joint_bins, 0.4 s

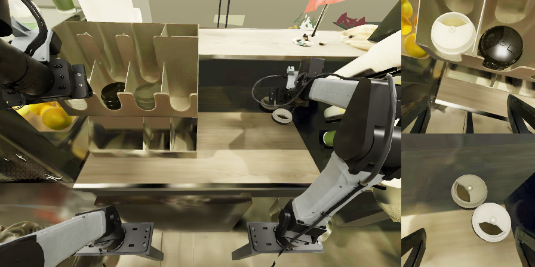R joints -13 101 72 -16 -3 -6, 477 -348 142, 71 -11 -69, -11 -99 4, 98. L joints 12 65 96 -83 -1 -1, 231 304 340, 60 16 -78, 24 -97 -1, 85. Camera -79 13 568, 65 -2 -76, -1 -100 2

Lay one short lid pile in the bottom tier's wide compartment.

130 169 134 194 134 139 255 170 116 117 131 142 150 225
